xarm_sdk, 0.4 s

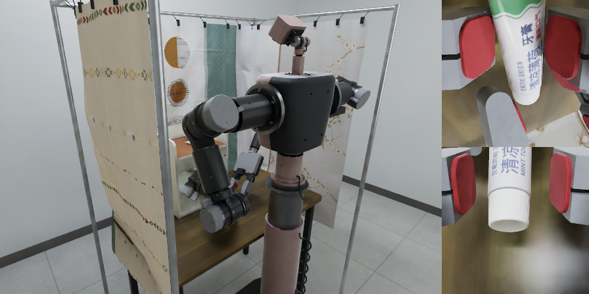R 303 6 66, -19 64 -75, 97 1 -24, 54. L 299 47 58, 32 -59 -74, 91 -4 42, 24. Camera -596 848 805, 72 -60 -34, -64 -77 0
right.set_servo_cartesian([302.6, 5.6, 66.2, -162.4, -38.4, 79.2])
right.set_gripper_position(432)
left.set_servo_cartesian([298.5, 47.3, 57.9, 150.5, 31.4, 71.0])
left.set_gripper_position(194)

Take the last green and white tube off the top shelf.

right.set_servo_cartesian([301.1, 4.9, 61.2, -162.8, -38.1, 79.5])
right.set_gripper_position(223)
left.set_servo_cartesian([298.9, 48.0, 57.9, 150.7, 31.3, 71.2])
left.set_gripper_position(193)
